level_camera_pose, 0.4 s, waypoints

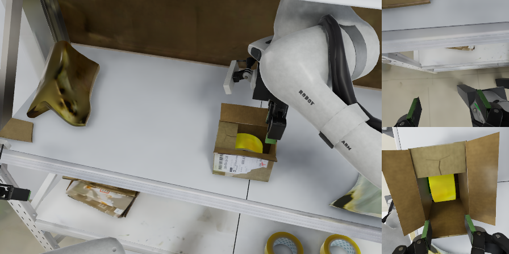R 181 578 518, -2 100 0, 18 0 98, 57. L -449 750 462, 10 89 45, 98 -2 -18, 88. Camera 1143, 0 74 67, 100 0 0
R545645380498600500518500598057 L388688365510589545598498482088

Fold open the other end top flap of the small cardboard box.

R545646379484599503518500598057
